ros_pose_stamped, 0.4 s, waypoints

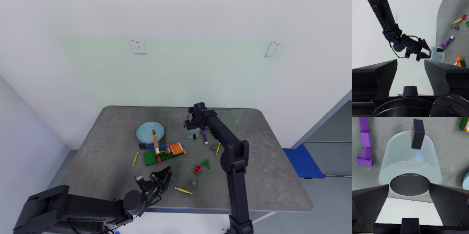R 557 -142 133, 49 19 -85, -33 94 2, 60. L 202 -4 230, 79 -61 7, 1 -11 -99, 44. Camera -75 -39 849, 70 1 -71, 2 -100 0
right_pose: {position: {x: 0.5570, y: -0.1422, z: 0.1332}, orientation: {x: -0.160, y: 0.949, z: 0.054, w: 0.267}}
right_gripper: {position: 0.0597}
left_pose: {position: {x: 0.2016, y: -0.0045, z: 0.2304}, orientation: {x: -0.324, y: 0.600, z: -0.671, w: 0.293}}
left_gripper: {position: 0.0443}

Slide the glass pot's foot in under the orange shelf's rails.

right_pose: {position: {x: 0.4756, y: -0.1258, z: 0.1707}, orientation: {x: -0.085, y: 0.912, z: 0.298, w: 0.268}}
right_gripper: {position: 0.0184}
left_pose: {position: {x: 0.2018, y: -0.0045, z: 0.2303}, orientation: {x: -0.324, y: 0.599, z: -0.671, w: 0.293}}
left_gripper: {position: 0.0435}
